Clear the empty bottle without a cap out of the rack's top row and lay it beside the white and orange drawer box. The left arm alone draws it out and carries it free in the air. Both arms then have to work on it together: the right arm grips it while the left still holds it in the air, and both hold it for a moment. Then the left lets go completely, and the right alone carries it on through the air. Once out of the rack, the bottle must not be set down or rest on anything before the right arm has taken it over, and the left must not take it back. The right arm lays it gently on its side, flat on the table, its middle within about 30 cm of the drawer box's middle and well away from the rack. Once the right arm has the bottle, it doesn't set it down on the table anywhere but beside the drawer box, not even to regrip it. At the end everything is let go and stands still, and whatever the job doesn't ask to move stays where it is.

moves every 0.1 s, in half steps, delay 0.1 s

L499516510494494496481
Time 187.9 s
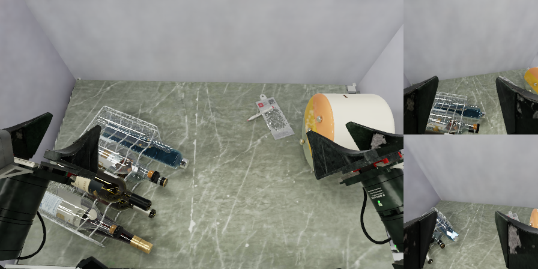C560 R556606310468482593590525536088 L449595310528480594596496471087

L497530520489490491481
L494556534481480485487
L491570545477474477500
L488552537481476477500
L484548541480470473500
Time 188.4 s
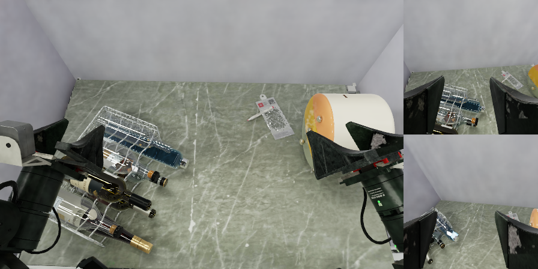C560 R556606310468482593590525536088 L449604315520489597597491479068

L485548543480468471500
L486544537484472473500
L488556541482472473500
L486560541480470471500
L486546533484474475500
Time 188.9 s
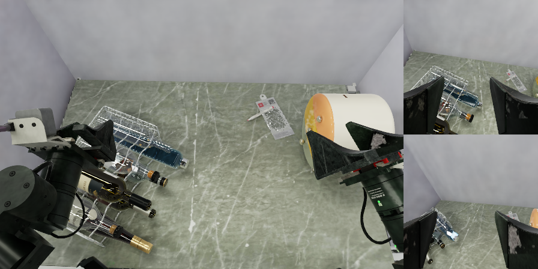C560 R556606310468482593590525536088 L448615322505501600597478496068

L484554537480470473500
L482564539478468473500
L482556533480470475500
L482566535478470475500
L480570537476468473500
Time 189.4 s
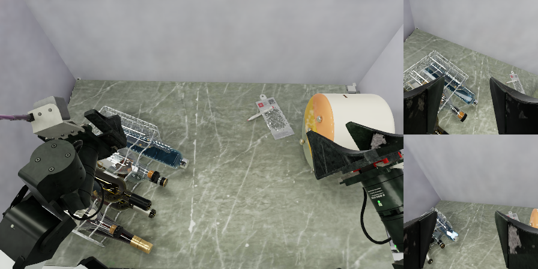C560 R556606310468482593590525536088 L448626330491516598593466514068

L482558529481472477500
L480560531481470477500
L482560533480468475500
L480546527485470477500
L482550531483468477500
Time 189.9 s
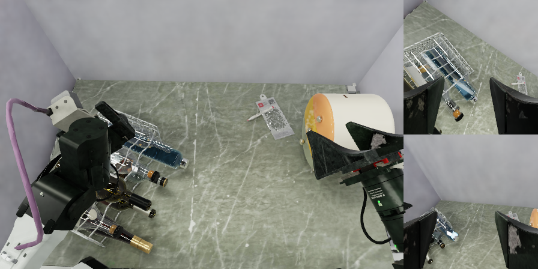C560 R556606310468482593590525536088 L446641338479534592585461534068

L482544533484466473500
L482526529489470477500
L482536533487468477500
L486544533484468475500
L490530529489472477500
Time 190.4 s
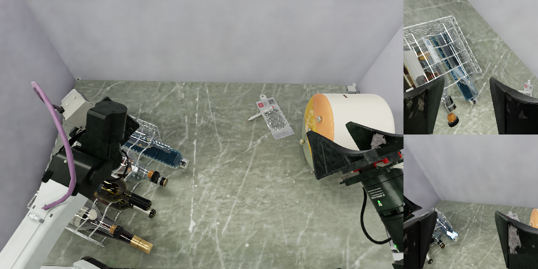C560 R556606310468482593590525536088 L445653344470548582575459552068

L490540533484472475500
L492544533482472473500
L492534529487474477500
L494536526487476479500
L497530520487478481500
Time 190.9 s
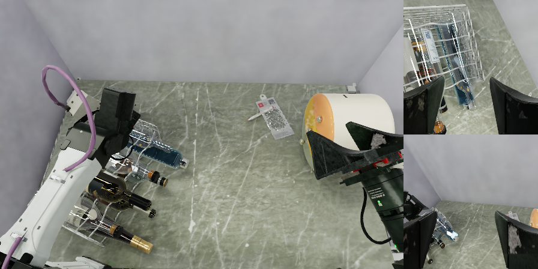C560 R556606310468482593590525536088 L443666352463563568558459570068

L495518520491480481500
L495516520491482483500
L495512512493484486500
L497506510495486488500
L497502510497488490500
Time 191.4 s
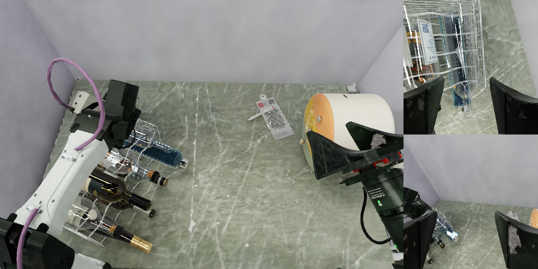C560 R556606310468482593590525536088 L443673356462572558548461579068

L495500510498490492500
L495500510498490492500
L495500510496490492500
L495498508498492494500
L494492506500492496500
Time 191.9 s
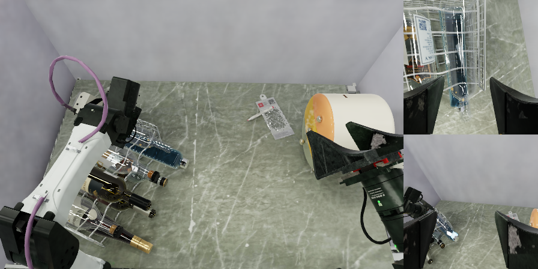C560 R556606310468482593590525536088 L443676357463576554542462582068

L494490502500494498500
L496486500
L496486502
L496486502
L496484502
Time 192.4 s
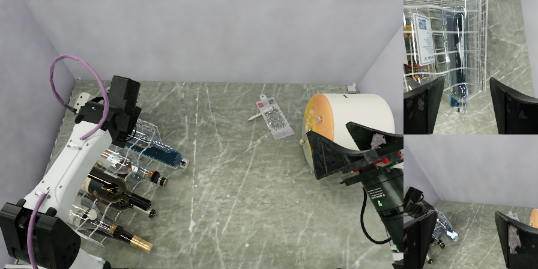C560 R556606310468482593590525536088 L443677358463577552541463583068

L496486502
L494492500
L494500498
L496502498
hold
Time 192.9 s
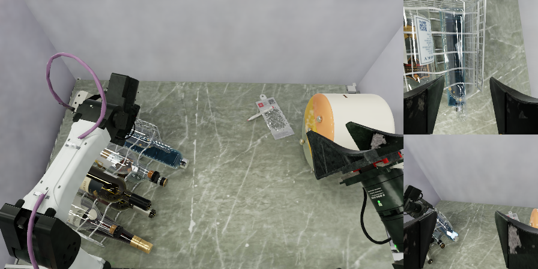C560 R556606310468482593590525536088 L442675358463576553539462584068

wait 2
L498518504496500502500
L498538508490500505500
L497562512484500507500
L495578516479498511500
L495572514481498511500
L497562512485500511500
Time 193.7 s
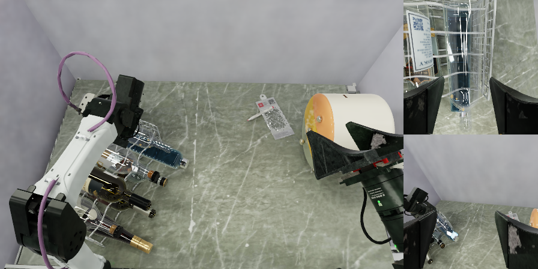C560 R556606310468482593590525536088 L442684359460580545540471587068

L497544512491500509500
L497534510493500510500
L495540508491500511500
L494544506489500513500
L494532500491500511500
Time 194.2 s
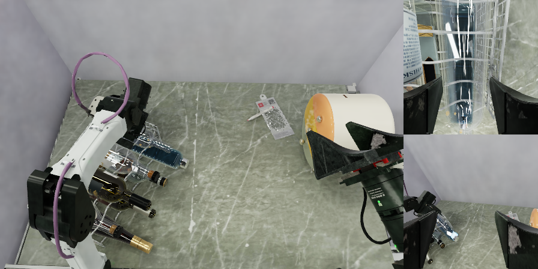C560 R556606310468482593590525536088 L443694362458582539540478589068

L494522496491500511500
L492520495493502508500
L494518496495502508500
L494518496495502508460
L496518496495502508460
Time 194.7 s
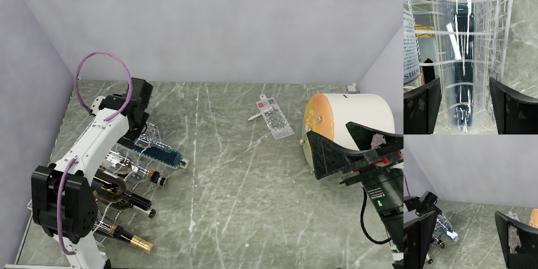C560 R556606310468482593590525536088 L443695362457582537540480590064

L496514498496502506460
L498514498498500504460
L496514498498500504460
R490512505492496500500 L502494498502500502490
R483524509486490499500 L508472496508500498490
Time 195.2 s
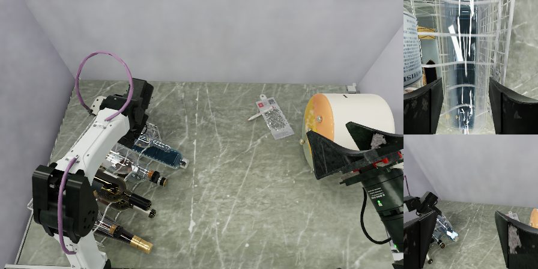C560 R556606310468482593590525536088 L442695362455582537540482590061

R467544518472482498500 L513444491516500493490
R451558523462474498500 L521416489523500491490
R459542515468478500500 L521416489523500491490
R458538509468476502500 L531392482531502486490
R458534501470476502500 L535370480537504482490
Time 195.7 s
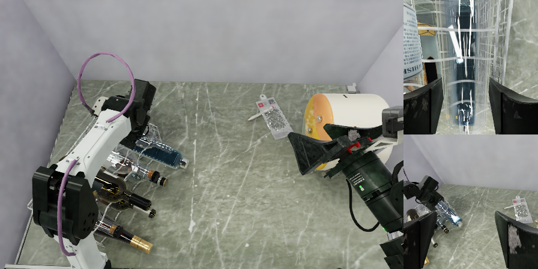C560 R550616316459501591587529539088 L444694361456581538541481589061

R464520498476478503500 L531374482537504482490
R462522498474476504500 L548380473539510480490
R460526500472476502500 L562398464539516478490
R462520502474478502500 L564418464537516478490
R460526502472478502500 L576422467538520474490
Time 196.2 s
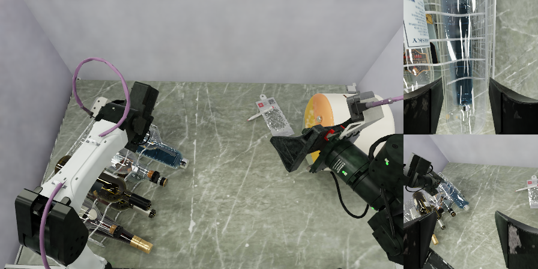C560 R543625319448520583583537543088 L450684354462579549546470584061

R460530502470476502500 L580422473542522471490
R462524498474476504500 L581424475542522471490
R460524500472476504500 L588424473542524469490
R458528501472476504500 L593422474544526467490
R460522502472478504500 L589422477542524467490
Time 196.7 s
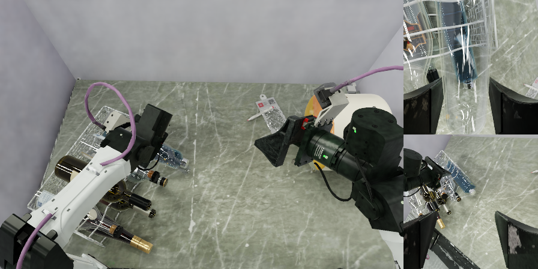C560 R536635322439536571578545544088 L463684345475576560557461572061

R458524503472476504500 L591422474542526465490
R458524503470476504500 L595418474542526463490
R460522500472476504500 L591420476542526463490
R458524499470474504500 L595418474542526461490
R456526499470474504500 L597416474542526461490
